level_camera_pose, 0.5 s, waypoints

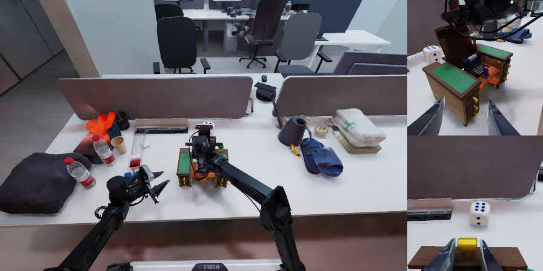R 8 618 593, 1 27 96, 100 0 -1, 26. L -163 662 388, 77 15 62, 62 2 -78, 48. Camera 865, 1 72 69, 100 -1 0
R502654398501527596600500499026 L459666347577515562562502422048

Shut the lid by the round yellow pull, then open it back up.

R502654398501526597600500499045 L459666347577515562562502422049
